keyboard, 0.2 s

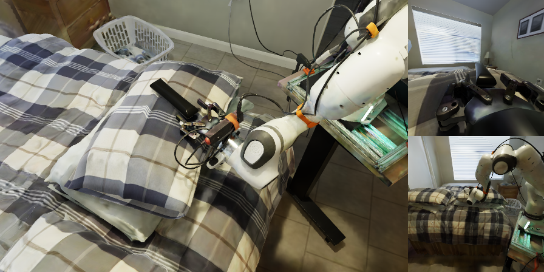R -50 741 665, -70 -12 70, 71 -2 70, 89. Camera 1028, 0 80 60, 100 0 0

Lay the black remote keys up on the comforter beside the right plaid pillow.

> x1
